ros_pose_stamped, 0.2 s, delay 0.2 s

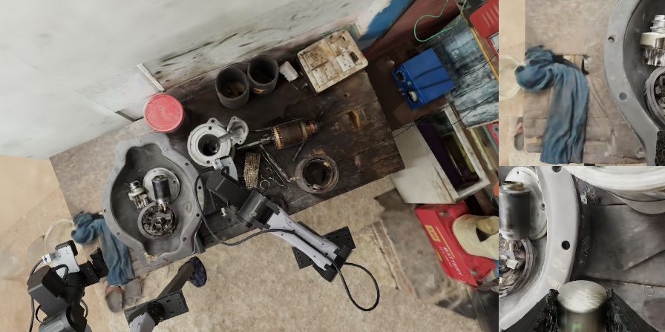R 320 -56 265, 31 37 -87, 1 -92 -39, 29. L 268 347 323, 48 0 -88, -1 -100 -1, 93. Camera 292 -147 1404, 5 -1 -100, -35 -94 0
right_pose: {position: {x: 0.3196, y: -0.0560, z: 0.2651}, orientation: {x: -0.968, y: 0.029, z: -0.154, w: 0.197}}
right_gripper: {position: 0.0288}
left_pose: {position: {x: 0.2676, y: 0.3469, z: 0.3226}, orientation: {x: -0.969, y: 0.006, z: -0.248, w: 0.003}}
left_gripper: {position: 0.0933}

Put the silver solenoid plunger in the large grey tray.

right_pose: {position: {x: 0.3423, y: 0.0230, z: 0.2606}, orientation: {x: -0.958, y: 0.005, z: -0.163, w: 0.237}}
right_gripper: {position: 0.0000}
left_pose: {position: {x: 0.2675, y: 0.3470, z: 0.3227}, orientation: {x: -0.969, y: 0.006, z: -0.248, w: 0.003}}
